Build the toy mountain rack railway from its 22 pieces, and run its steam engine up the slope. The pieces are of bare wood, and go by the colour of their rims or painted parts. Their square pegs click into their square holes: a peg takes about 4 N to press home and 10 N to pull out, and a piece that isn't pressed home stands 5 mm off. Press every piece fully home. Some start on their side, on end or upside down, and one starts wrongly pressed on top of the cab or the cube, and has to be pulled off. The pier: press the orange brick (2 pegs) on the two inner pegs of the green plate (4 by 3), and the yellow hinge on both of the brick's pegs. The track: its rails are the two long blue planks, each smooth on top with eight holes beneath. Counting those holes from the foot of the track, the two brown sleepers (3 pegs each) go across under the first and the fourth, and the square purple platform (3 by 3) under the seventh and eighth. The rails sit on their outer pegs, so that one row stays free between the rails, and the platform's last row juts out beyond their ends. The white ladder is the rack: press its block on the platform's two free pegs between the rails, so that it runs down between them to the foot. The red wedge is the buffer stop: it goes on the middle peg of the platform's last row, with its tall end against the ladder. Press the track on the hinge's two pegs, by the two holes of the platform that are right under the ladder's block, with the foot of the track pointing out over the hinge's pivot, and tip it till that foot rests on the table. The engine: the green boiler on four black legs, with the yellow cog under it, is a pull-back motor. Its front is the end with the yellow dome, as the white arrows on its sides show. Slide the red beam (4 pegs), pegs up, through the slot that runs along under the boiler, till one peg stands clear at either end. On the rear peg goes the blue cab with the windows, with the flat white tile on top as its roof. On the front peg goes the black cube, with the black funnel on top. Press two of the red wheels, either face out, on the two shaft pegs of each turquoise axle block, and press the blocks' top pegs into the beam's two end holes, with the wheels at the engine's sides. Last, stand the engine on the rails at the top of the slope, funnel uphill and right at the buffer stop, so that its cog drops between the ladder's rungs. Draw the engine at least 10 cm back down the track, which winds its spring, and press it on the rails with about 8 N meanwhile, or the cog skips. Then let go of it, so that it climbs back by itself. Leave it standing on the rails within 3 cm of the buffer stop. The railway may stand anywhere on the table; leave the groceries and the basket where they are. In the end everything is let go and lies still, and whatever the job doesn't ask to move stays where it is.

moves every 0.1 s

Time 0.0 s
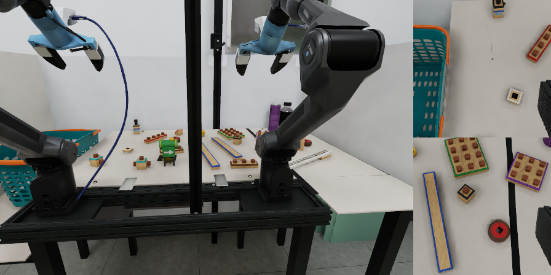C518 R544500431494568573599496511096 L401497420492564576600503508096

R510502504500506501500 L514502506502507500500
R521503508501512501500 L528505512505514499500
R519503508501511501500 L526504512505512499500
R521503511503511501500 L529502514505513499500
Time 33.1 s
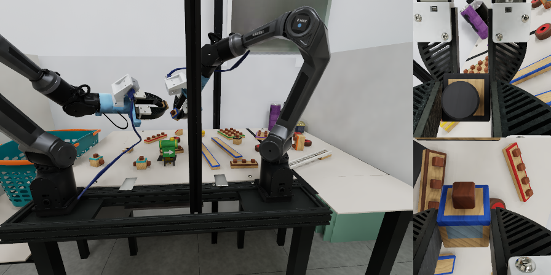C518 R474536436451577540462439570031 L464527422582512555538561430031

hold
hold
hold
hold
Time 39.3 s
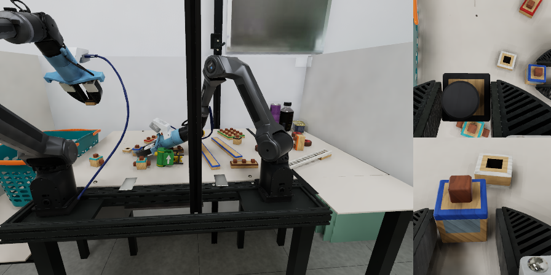C518 R433576439409541509511502599039 L404523421500576565600499500031

R498498499
R498498499
R498499499
R498499499
R498499499
R499499499
R499499499
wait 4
R500489500
R501479500
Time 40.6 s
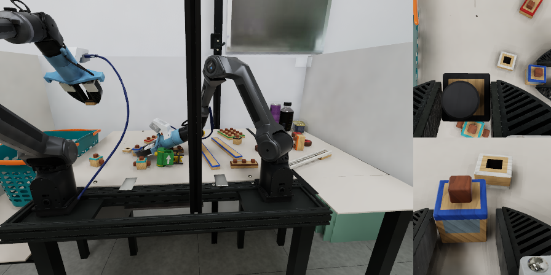C518 R433576439409541509511502599039 L404523421500576566600499500031

R508477500500503497500 L507510508499504499490
R513476500501505495500 L515521516497509499490
R516480500502506494500 L519525520497511500490
R522483502502509493500 L523528523495512500490
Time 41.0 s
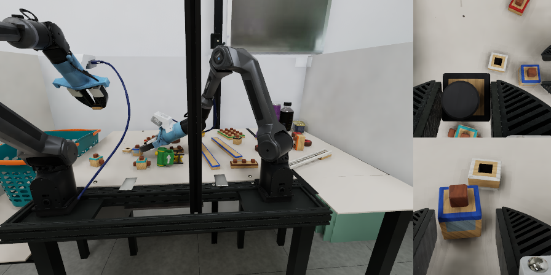C518 R438571440413546514515499599039 L408528426506577564600499492031

R525483502502510492500 L524528524494512500490
R527482502503511492500 L524528524493511500490
R531480502503511492500 L525528523493511500490
R535479502503512492500 L528528522493511500490
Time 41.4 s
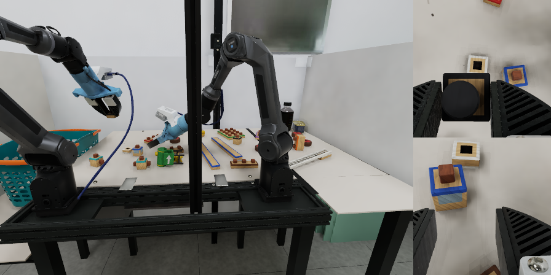C518 R448566440420555525526494596039 L416538433514582556598497480031

R536479502503512492500 L528528521492511500490
R538478502503512493500 L529526521493511501490
R539478501502512494500 L531524522494511501490
R539479500502512495500 L531521523496511501490
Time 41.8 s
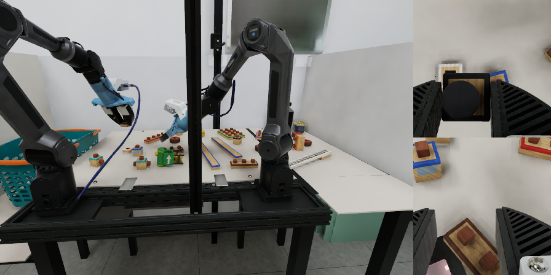C518 R460560441430561537538488592039 L425548440519587546595496468031

R539479500502512496500 L532520522497510501490
R540479500502512497500 L533520522497510501490
R539479499501511498500 L533520521498510501490
R540478499501512499500 L534520520498509500490
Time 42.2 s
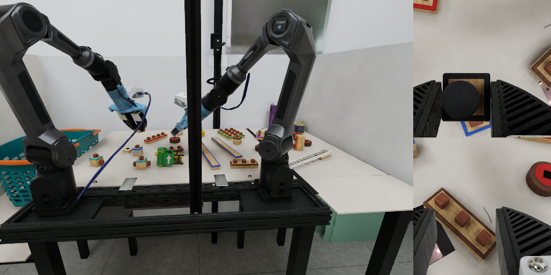C518 R473554440438563546548484586039 L435556446523589540591495459031

R541478499501512499500 L536520520499509500490
R541479499501513500500 L536519519499509500490
R542479499500514501500 L537519518500509501490
R542479499500514502500 L537519517501509501490
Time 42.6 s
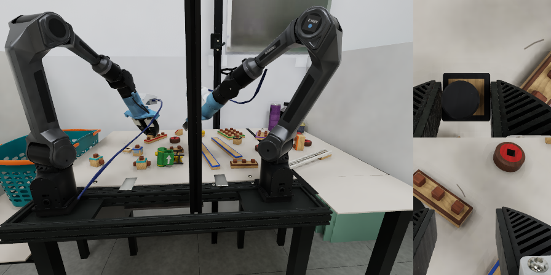C518 R486548439445563554558482579039 L446563452526589537587495450031

R541479499501514502500 L537518516502509500490
R542479498501514503500 L537518516503509500490
R543479497500515504500 L539517516503509500490
R542480497500515504500 L539517515504508500490
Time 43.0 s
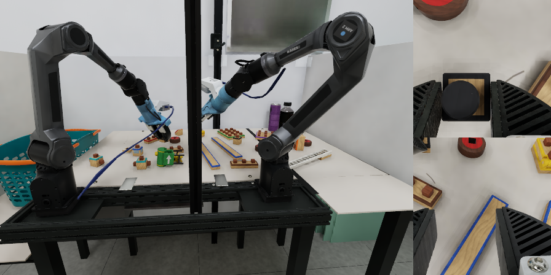C518 R499541438452561563570483570039 L457570457530588536582496442031

R542480496499515504500 L536517513504507499490
R542479496499516504500 L532518511504506499490
R540480496499515504500 L528517509503505499490
R540477496498516505500 L519512506503504499490
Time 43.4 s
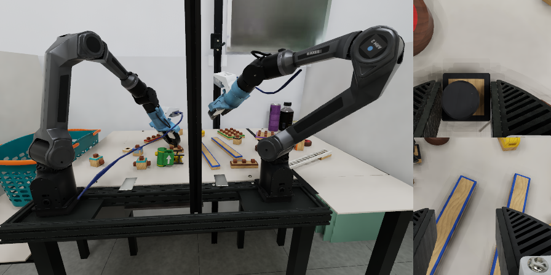C518 R512537437462562569580486558039 L466576461532587537578498438031

R540473496497518506500 L511507504502502499490
R532475496498515506500 L507503502
R532477496496515505500 L505502500
R531478496495516504500 L504502499
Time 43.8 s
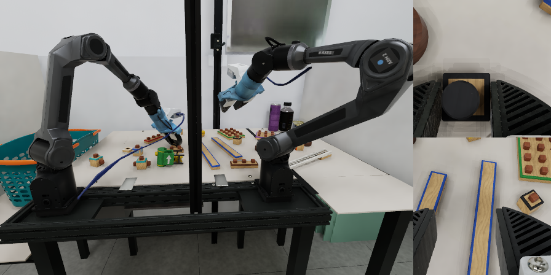C518 R523531435471564572590492543039 L467577462533586539578499437031

R525480496496513503500 L504502498
R522482496495513503500 L504502498
R521483497494512503500 L504502498
R519485498494512503500 L503501499
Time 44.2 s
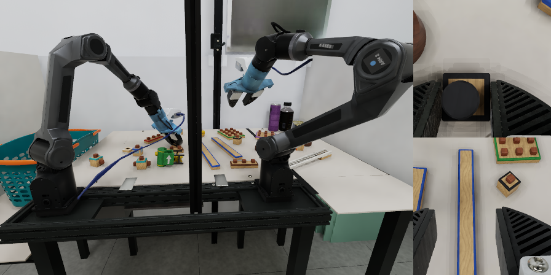C518 R530526434480568570595496531039 L467577462533586539577498437031

R513489498495508502500 L503501499
R510491498496507502500 L502501499
R510491499496506501500
R509490499496506502500
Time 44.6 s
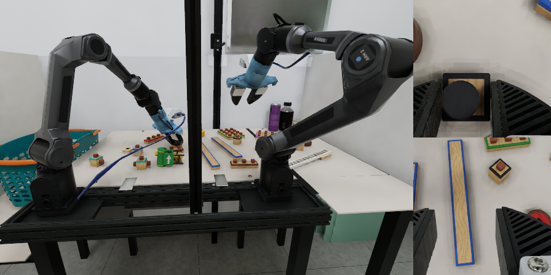C518 R533525433484573567597499524039 L468577462534586539577499436031

R509490499497506501500
R508490498497506501500
R507491499498506502500
R506492500499505501500
